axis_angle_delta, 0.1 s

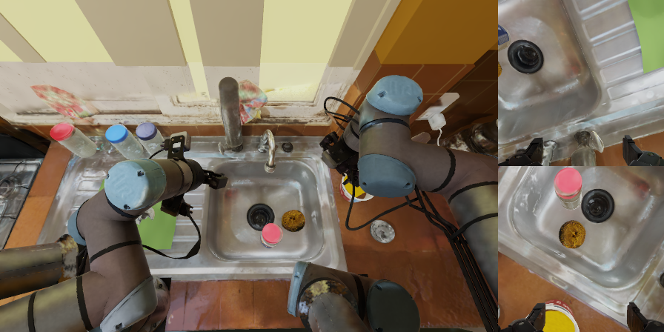R 345 -260 178, 3 -5 -100, 87 50 0, 88. L 343 112 180, 47 -21 -86, 40 92 0, 87. Camera 75 3 754, 44 -2 -90, -1 -100 1

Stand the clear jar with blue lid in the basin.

right position: 0.0 0.0 0.0
left position: 0.4 0.6 0.4; rotation: -0.06 -0.52 -0.85 1.8; gripper: 8.7
